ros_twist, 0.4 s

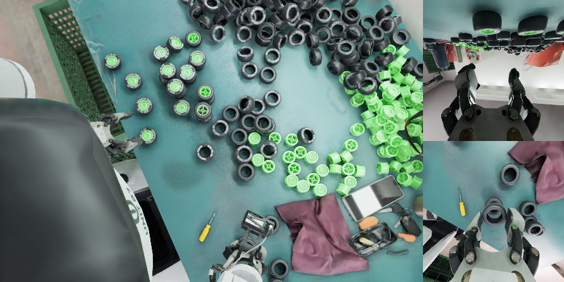R 269 -163 87, 26 22 -94, 64 -77 1, 52. L 137 237 102, 92 -8 -38, 9 100 0, 67. Camera 227 -46 1029, 8 18 -98, 91 -43 0

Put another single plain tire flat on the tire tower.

right_twist: {linear: {x: 0.001, y: 0.006, z: -0.035}, angular: {x: 0.01, y: 0.00, z: 0.00}}
right_gripper: {position: 0.011}
left_twist: {linear: {x: 0.000, y: 0.000, z: 0.000}, angular: {x: 0.00, y: 0.00, z: 0.00}}
left_gripper: {position: 0.067}
